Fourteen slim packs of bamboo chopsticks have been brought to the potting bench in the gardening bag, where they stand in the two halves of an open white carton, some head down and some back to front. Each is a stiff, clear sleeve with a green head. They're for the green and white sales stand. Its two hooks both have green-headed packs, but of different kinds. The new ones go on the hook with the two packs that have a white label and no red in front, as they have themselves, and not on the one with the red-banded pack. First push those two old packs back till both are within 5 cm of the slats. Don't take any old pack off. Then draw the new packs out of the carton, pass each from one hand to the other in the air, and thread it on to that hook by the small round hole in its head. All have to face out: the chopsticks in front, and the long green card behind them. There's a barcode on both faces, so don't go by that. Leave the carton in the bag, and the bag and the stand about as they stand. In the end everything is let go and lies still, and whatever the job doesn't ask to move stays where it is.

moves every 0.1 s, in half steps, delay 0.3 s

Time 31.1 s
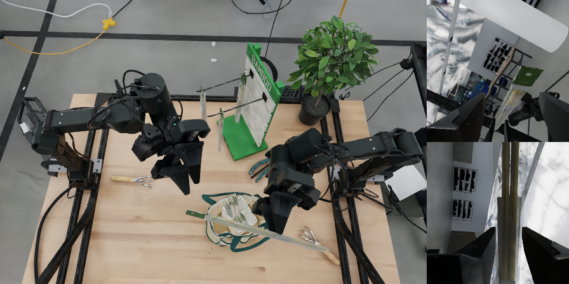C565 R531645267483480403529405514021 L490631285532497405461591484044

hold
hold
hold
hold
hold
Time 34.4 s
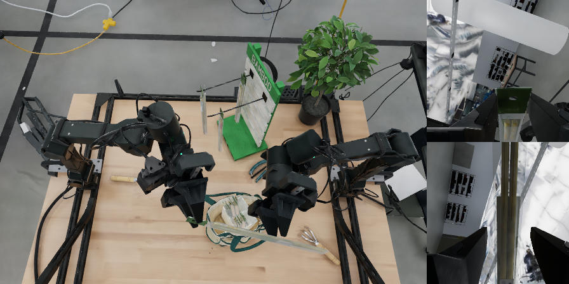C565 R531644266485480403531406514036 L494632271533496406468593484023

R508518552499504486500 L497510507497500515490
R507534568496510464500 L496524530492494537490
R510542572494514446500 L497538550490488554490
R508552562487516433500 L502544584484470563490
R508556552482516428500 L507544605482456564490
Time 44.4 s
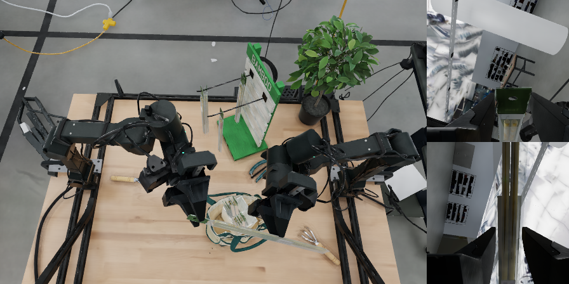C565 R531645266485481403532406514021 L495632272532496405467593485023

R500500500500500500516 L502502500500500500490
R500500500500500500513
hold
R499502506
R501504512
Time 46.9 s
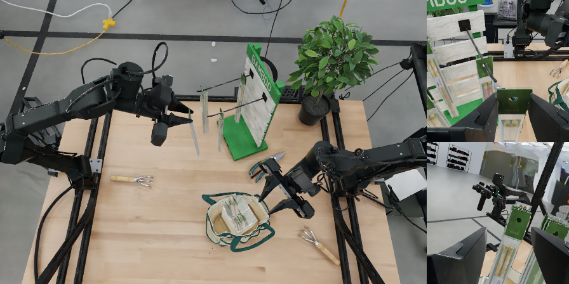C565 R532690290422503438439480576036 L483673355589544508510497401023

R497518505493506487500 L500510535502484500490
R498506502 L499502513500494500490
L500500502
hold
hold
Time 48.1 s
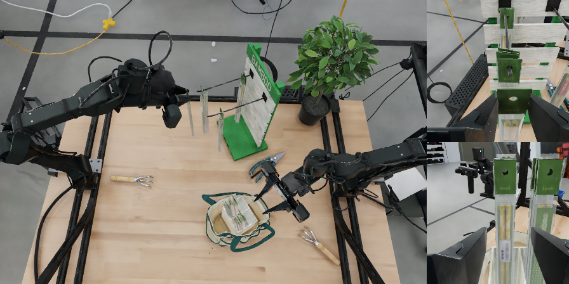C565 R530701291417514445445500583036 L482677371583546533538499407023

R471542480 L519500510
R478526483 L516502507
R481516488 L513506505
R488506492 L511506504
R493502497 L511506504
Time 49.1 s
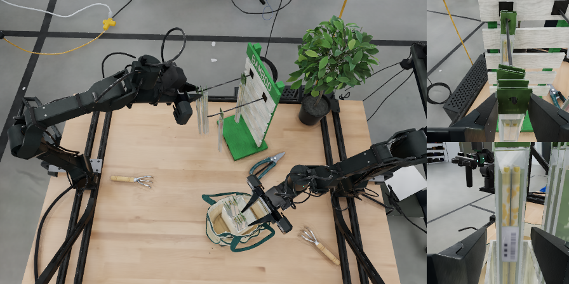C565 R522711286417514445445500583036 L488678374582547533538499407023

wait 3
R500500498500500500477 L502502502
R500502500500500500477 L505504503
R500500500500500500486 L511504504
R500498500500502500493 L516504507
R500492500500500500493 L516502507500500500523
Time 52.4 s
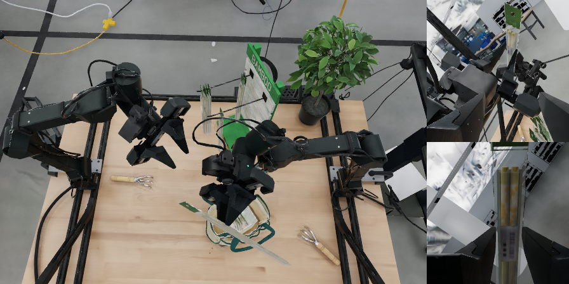C565 R504645272477481404445583497021 L482641301556505417439570463044

R491496496498490498490 L485482462504524481500
R495498497 L494494483502512491500
L499498496
hold
hold
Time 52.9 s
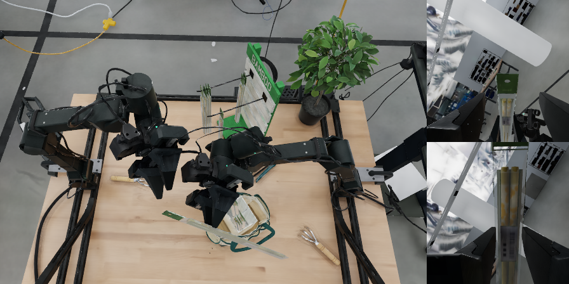C565 R499645270488478403450585487021 L478633285527501404449585487044

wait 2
L504502491500500500491
L508502482500500500491
L516502463502500500494
L522504454
L520504452
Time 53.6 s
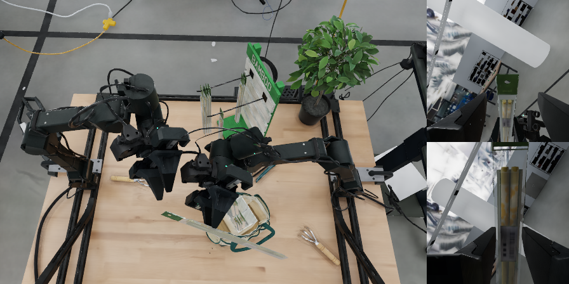C565 R499645270488478403450585487021 L478634283526501403450585488037

L518502461500500502500
L509500475500500502476
L503500485500500500476
L501500496500500498485
L502500498502500500490
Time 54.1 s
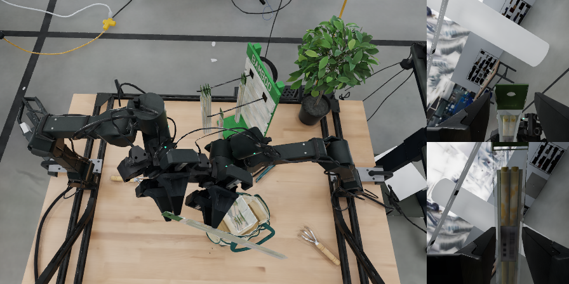C565 R499645270488478403450585487021 L482635273526503403449585489028

R500500502500500500516 L502500500502500500490
R500498502500500500516 L500502500500500500490
R500500500500500498513
hold
R499502506
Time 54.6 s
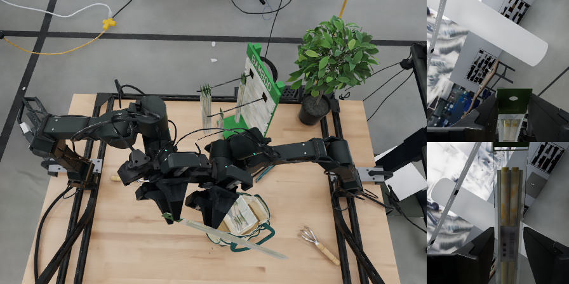C565 R499645270489478403450585487034 L483635273526503403449585489023

R503502512
R511506539502504502500 L501504506501498504490
R518512560505508503500 L502512510500494508490
R540512577508518508500 L507526539498480517490
R559508587511528514500 L515538564496466526490
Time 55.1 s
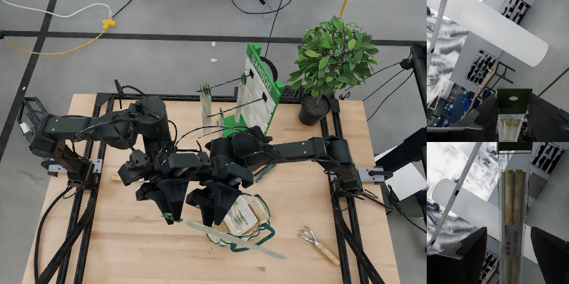C565 R500645273488478403450585487036 L483635273526503403448585489023

R567518577513534522500 L522544598493448534490
R564530565514536524500 L526546615491438541490
R549544544513534522500 L520550623484434547490
R539550534511534522500 L512554618478434550490
R523558519511534522500 L505554612472438549490
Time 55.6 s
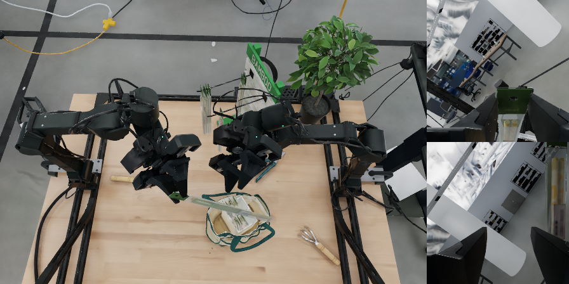C565 R515650294466485407437577511036 L487645295559511420436567462023

R515564511513534522500 L500556609470438550490
R509570504519534522500 L494556608465436547490
R505576503523534521500 L488556609465434543490
R505582505532534522500 L488554618467430534490
R506586507538534522500 L487554624470428529490
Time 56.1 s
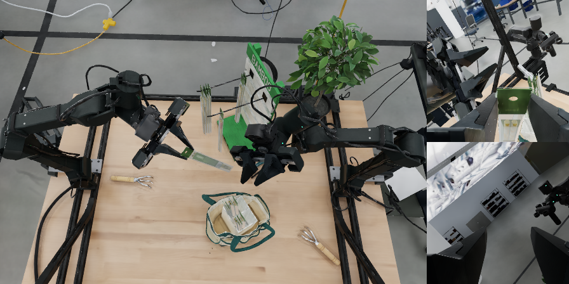C565 R520663298445487418431562536036 L486658321585527454447531421023

R508590510546534522500 L488548630476426520490
R509592514552534521500 L489546634481424517490
R512590518553528517500 L492540629486430509490
R514586517555524514500 L495536622489436505490
R511562514539516510500 L501526584494456501490
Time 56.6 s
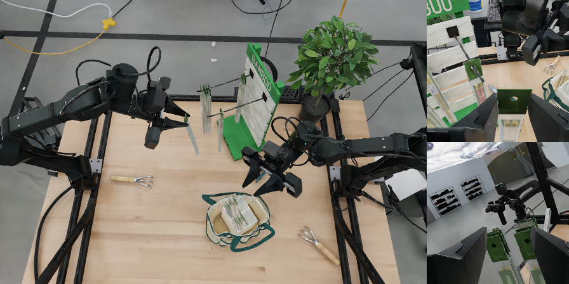C565 R523685299425501434437529572036 L482671352591542503503502400023

R508540508526510504500 L502516553496472501490
R503516505511504502500 L501506522498488500490
R500506502 L502502510
hold
hold
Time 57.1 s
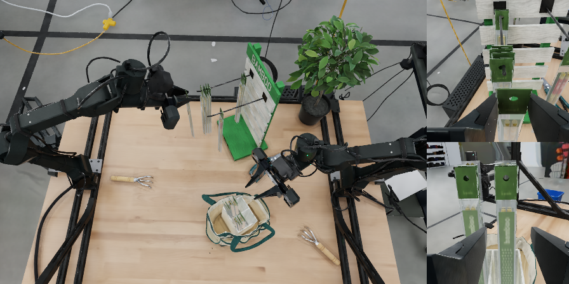C565 R525698302417513446445500584036 L481677371583545532537498407023

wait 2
R495510497 L502500502
R490518492 L507500505
R480534484 L514500507
R471548482 L521502512498500502490
R469550480 L522502514
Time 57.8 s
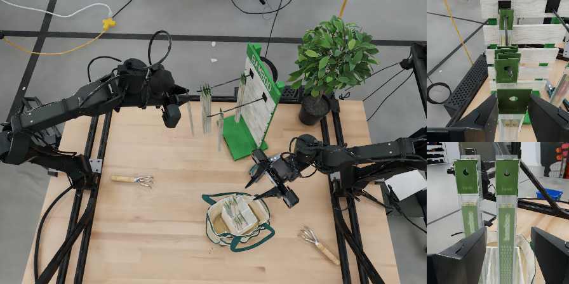C565 R524700301417513446445500584036 L482677371583545533537498407023

R471542482 L521502510
R476526485 L516504507
R482514486 L513502505
R488504492 L510504506
R493502495 L509504504
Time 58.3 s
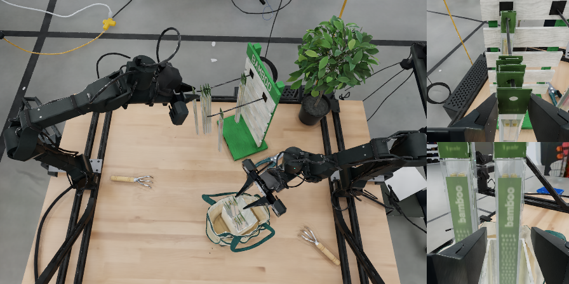C565 R518710297417514446445500584036 L486678374583546532537498407023

L507502503
L505504503
hold
L502504500
hold
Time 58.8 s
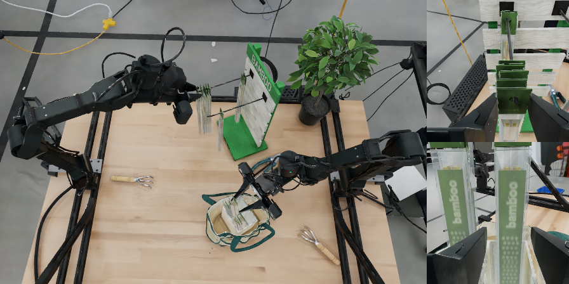C565 R516711296417514446445500584036 L488679374583546532537498407023

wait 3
R500502500500500498477 L502502502
R500500500500500500477 L506502501
R500498500500500500486 L513502503
R500500500500500500493 L517504504
R500494500500500500493 L516504507
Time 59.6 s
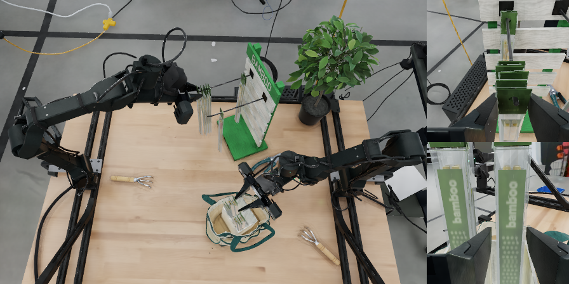C565 R516711296417514446445500584021 L489679375583546532537498407023

R500490500500500500493 L513502505
R498458498 L507498505500498500523
R498430498 L504500499500498500523
R497396497 L498500498500500500517
R497378497 L493500497
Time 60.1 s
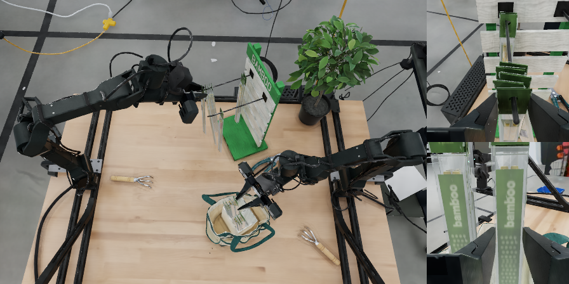C565 R516707296417514446445500584021 L492680376582546532537498407028

R499362496 L471498490
R502356498 L452496480
R499368513503508497490 L444490472499500496500
R498380527505514497490 L445486463498504492500
R482426557509530488490 L462468441499514476500
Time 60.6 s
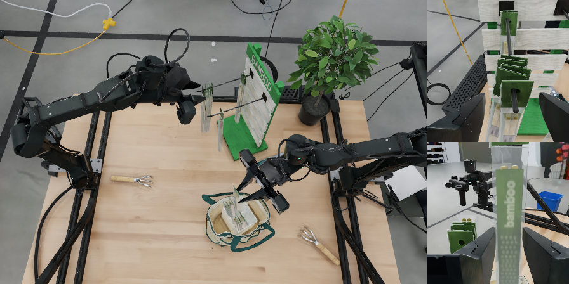C565 R514677295417514446445500584021 L487679374582546533538498407044

R469468581512544479490 L480454422497524462500
R453504591504556470490 L496434400499536449500
R444520589495560468490 L499420387501542442500
R442526581489560472490 L498418384501546440500
R445524576486558476490 L495420386501546442500
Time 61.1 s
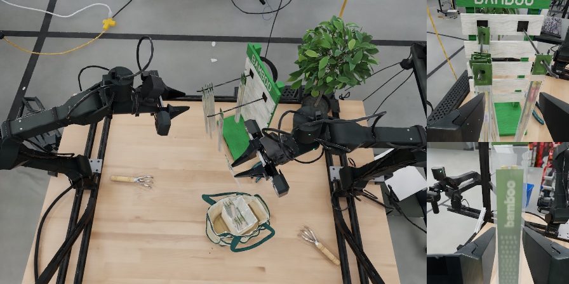C565 R508660310408528473471499596021 L480670358595525519522490403044

R460518558490546484490 L493440415502536456500
R472514541493532487490 L492456438502526471500
R488506521497516495490 L496480472501512487500
R495502507 L497492488499504496500
hold
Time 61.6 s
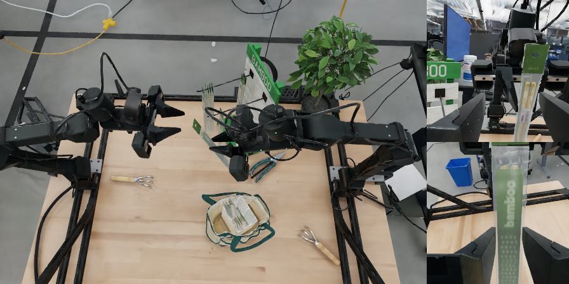C565 R497666326411545510516508598021 L480653334598483486484490402044

hold
hold
hold
hold
hold
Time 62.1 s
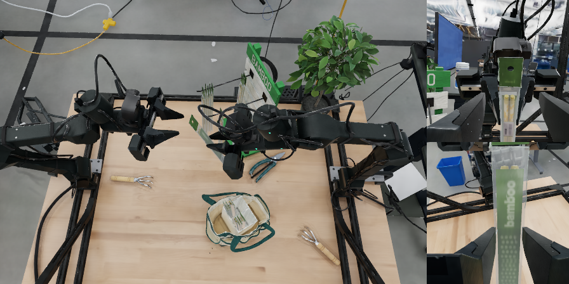C565 R496667327412546512518509598021 L480652333597481484482489402044

hold
hold
hold
hold
hold
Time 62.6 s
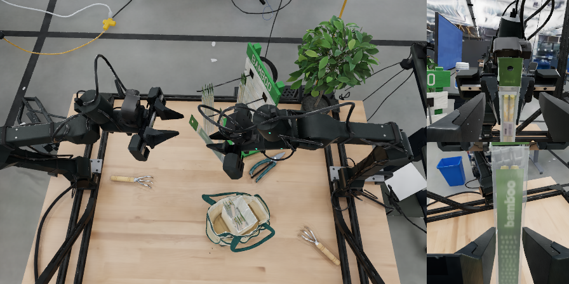C565 R496667327412546512518509598021 L480652333597481484482489402044

hold
hold
hold
hold
hold
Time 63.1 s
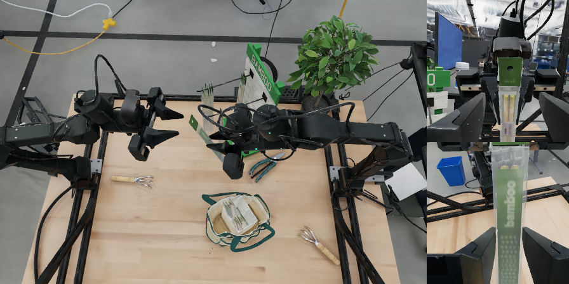C565 R496667327412546512518509598021 L480652333597481484482489402044

hold
hold
hold
hold
hold
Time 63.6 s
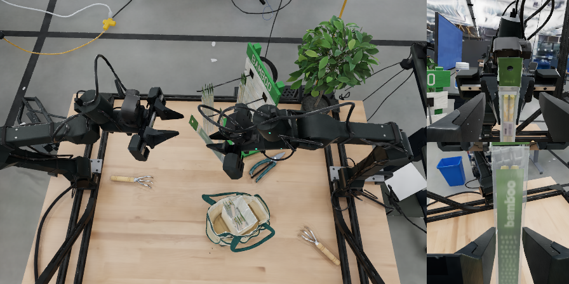C565 R496667327412546512518509598021 L480652333597481484482489402044

hold
hold
L510498500500500500491
L520496498502500498491
L534488494501500496494
L545486492501500496500
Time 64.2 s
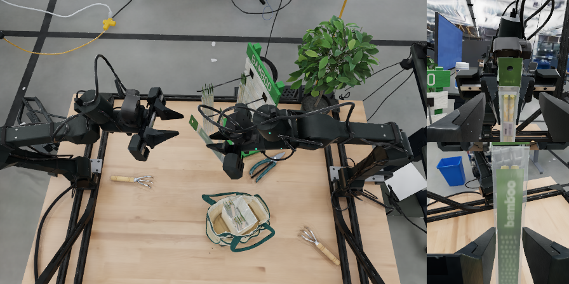C565 R496667327412546512518509598021 L481652333597481484482489402042

L541484491
L533490492
L520494498500500498476
L510496498500500498476
L502498500500500500486
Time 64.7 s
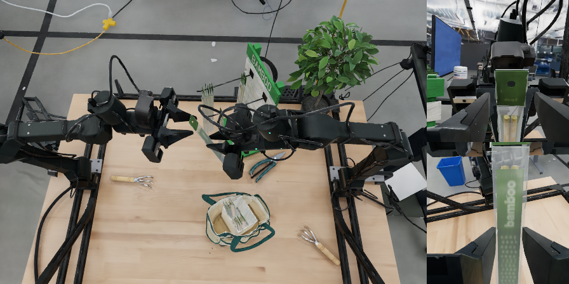C565 R496667327412546512518509598021 L490649331596479484482490402036

L500498498500500500491
R500502500500500498516 L500498500500500500492
R500502502500500498516 L500500500500502500492
R500500500500500500513
hold
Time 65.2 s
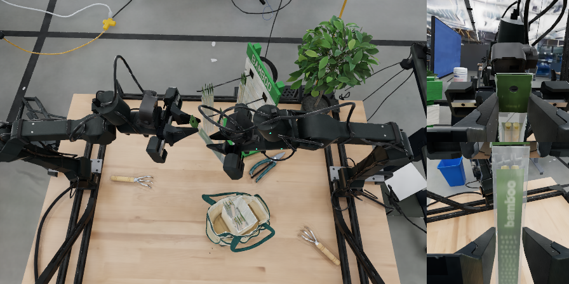C565 R496666327412546512518509598024 L491649331596479484482490402022

R512496497
R520490498
R539498481500492502500 L497512513497494507490
R553510470499484504500 L494526526495490513490
R560540447498470511500 L486554555491480525490
